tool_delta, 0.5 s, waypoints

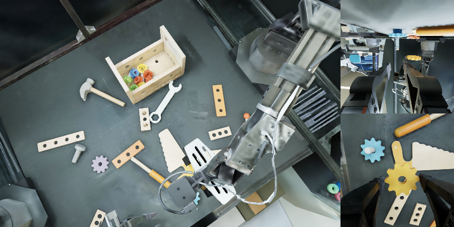R 61 608 -21, -28 95 -15, -54 -2 84, 53. L -46 634 -144, 88 17 44, -45 1 90, 22. Camera 713, -1 97 23, 100 1 0

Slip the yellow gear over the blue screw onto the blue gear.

R539450506509506485485 L500500500500500500501
